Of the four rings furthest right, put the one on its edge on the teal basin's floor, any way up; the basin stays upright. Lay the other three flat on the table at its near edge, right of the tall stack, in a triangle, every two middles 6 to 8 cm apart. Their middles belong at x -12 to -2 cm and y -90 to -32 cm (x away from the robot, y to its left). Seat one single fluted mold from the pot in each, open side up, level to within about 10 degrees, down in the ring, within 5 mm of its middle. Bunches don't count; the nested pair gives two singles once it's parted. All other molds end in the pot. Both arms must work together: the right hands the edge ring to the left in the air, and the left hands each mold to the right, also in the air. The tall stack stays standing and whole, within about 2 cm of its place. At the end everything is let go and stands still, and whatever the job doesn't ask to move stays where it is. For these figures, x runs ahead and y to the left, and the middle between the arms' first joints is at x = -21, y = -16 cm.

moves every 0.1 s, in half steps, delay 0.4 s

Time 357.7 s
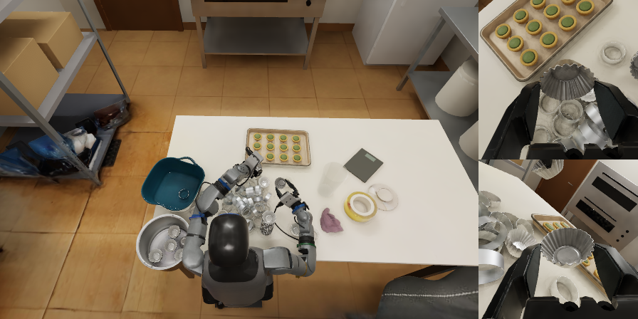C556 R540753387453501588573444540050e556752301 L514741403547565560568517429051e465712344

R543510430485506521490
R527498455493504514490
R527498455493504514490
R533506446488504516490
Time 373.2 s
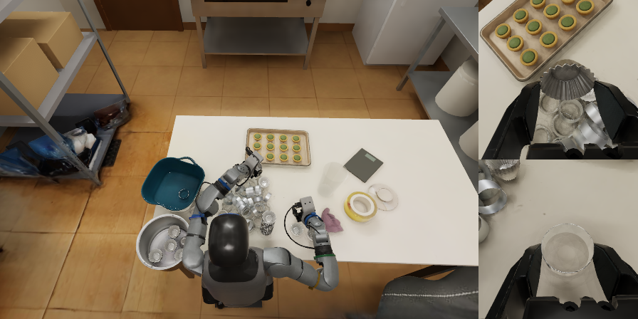C556 R558766366478560577596500527048e567734286 L514741403547565560568517428051e465712344

R505500451e470500450
R507510434
R507514426
R505510434
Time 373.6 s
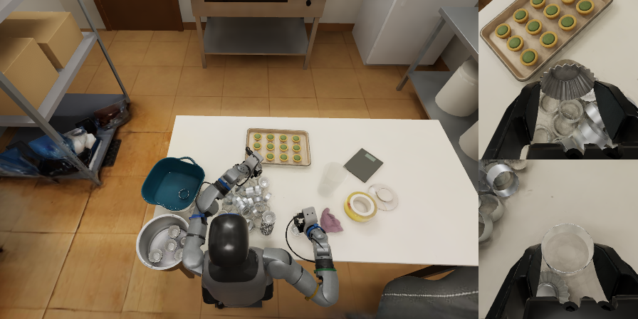C556 R558765355477558578596502527048e563732275 L514741403547565560568517428051e465712344

R502510439
R503514441
R502514448
R502516448
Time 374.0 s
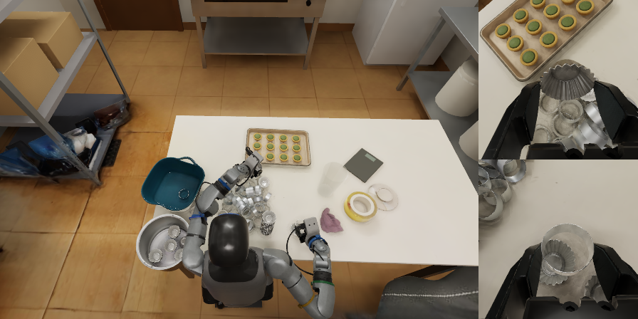C556 R558766345477557579596501527048e557731266 L514741403547565560568517428051e465712344

R504518445
R504520445
R502520446
R502528452494502502490
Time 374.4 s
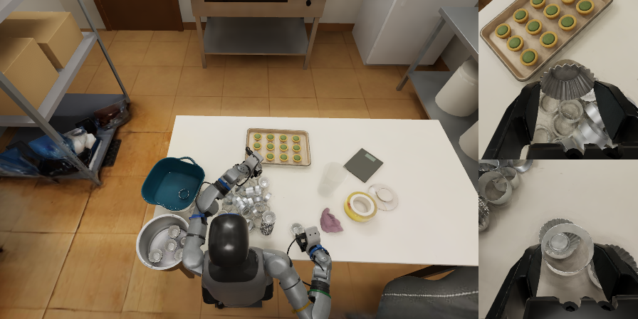C556 R558767337477555580596499528048e551730259 L514741403547565560568517428051e465712344

R501534458494502502490
R502536468494502502490
R502536477494502500490
R501526481492502500490
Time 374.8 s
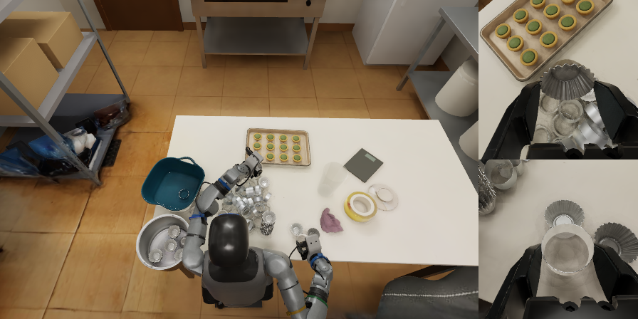C556 R558768330477555580596499528048e547729256 L514741403547565560568517428051e465712344

R501518479492504502490
R501512481494504502490
R501512481494504502490
R501510481494504502514
